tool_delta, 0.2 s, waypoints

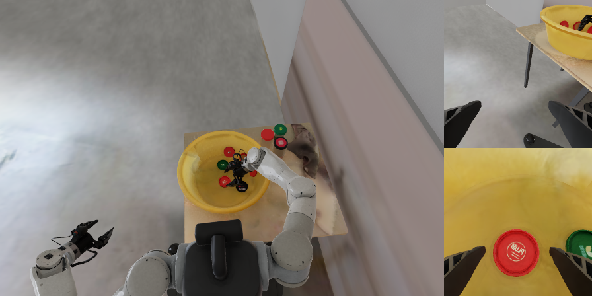R 0 1255 625, -64 77 -6, -9 0 100, 82. L -547 1116 330, 35 58 74, 91 -2 -41, 82. Camera 1301, -2 84 55, 100 3 0

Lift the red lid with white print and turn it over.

R493501520500500500501
